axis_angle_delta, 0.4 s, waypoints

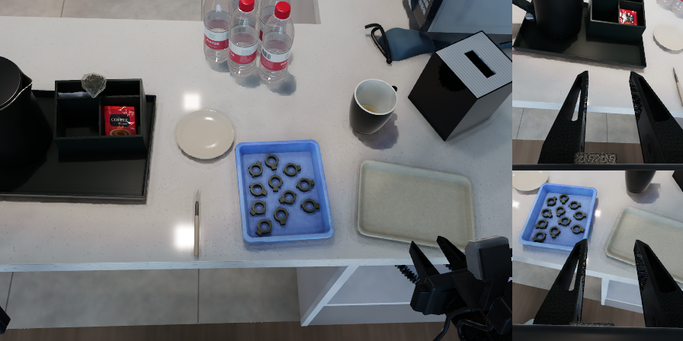R 233 -288 249, 90 17 -40, 18 -98 -2, 37. L 216 302 240, 94 -5 -33, 1 -98 18, 34. Camera 11 6 885, 47 -9 -88, -4 -100 8

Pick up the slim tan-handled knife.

right position: 12.9 7.2 -4.4; rotation: -0.23 0.88 0.41 17.9; gripper: 3.6
left position: 11.5 -13.3 -5.6; rotation: 0.19 0.98 -0.10 16.2; gripper: 3.3
